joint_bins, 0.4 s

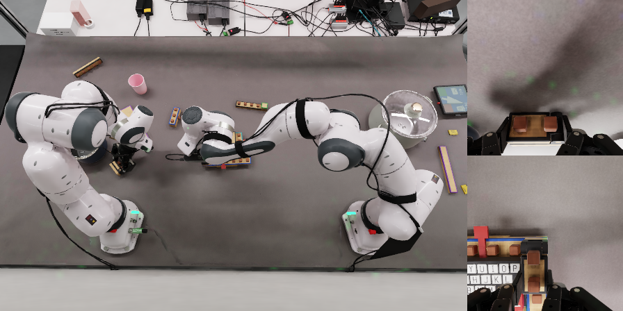R joints 48 54 30 -72 -27 118 -101, 270 170 76, -1 -1 -100, -5 100 -1, 31. L joints -41 16 28 -157 24 130 14, 221 578 14, -47 53 -70, -75 -66 0, 64. Camera -154 26 1214, 34 1 -94, 1 -100 -1

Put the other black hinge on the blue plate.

128 124 128 120 126 129 129 0 128 128 128 128 128 128 128 66
